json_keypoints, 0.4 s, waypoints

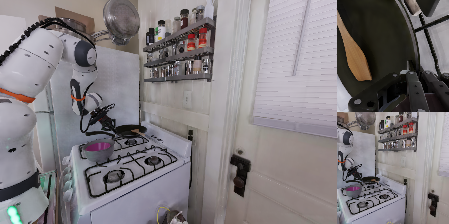R 437 422 104, 55 -27 -79, -70 36 -61, 6. Camera 151 -570 442, 63 76 -18, 77 -64 3
{"arm": {"points": [370.3, 454.0, 199.1, 445.6, 417.0, 112.3, 427.6, 426.2, 96.6]}}

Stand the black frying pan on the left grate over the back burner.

{"arm": {"points": [369.5, 456.4, 181.7, 443.7, 418.5, 94.8, 429.8, 425.4, 82.2]}}
